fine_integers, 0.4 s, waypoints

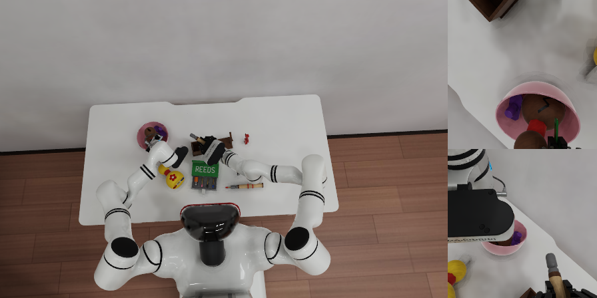R 437 43 166, 60 57 -56, 78 -57 26, 16. L 463 269 126, 47 36 -81, -79 58 -20, 5. Camera 42 -31 1300, 30 -2 -95, -6 -100 0
43701,4301,16601,-22405,-13342,-13469,1642,46296,26924,12587,-12087,22052,1278,538

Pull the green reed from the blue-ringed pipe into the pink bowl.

43689,4314,16603,-22415,-13348,-13473,0,46168,28234,11433,-11896,21763,1682,0
